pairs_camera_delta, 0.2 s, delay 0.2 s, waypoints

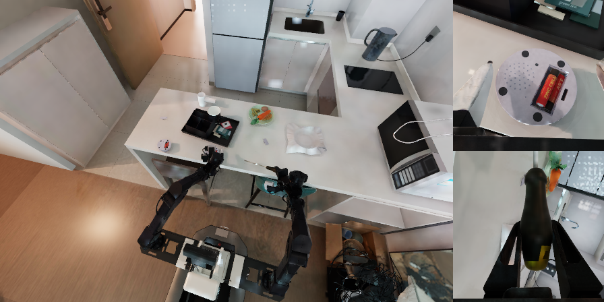R 271 103 969, -22 -50 84, -22 -81 -54, 28. L -87 -2 1125, -4 -60 80, 100 -3 3, 101. Camera 1023, 0 -53 -85

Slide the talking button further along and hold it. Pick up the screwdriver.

R: position x=+1 y=+0 z=-1 rotation rx=-0.7 ry=+0.2 rz=-0.1 grip=-28 | L: position x=+4 y=-8 z=-8 rotation rx=-6.0 ry=+4.3 rz=+13.6 grip=+1
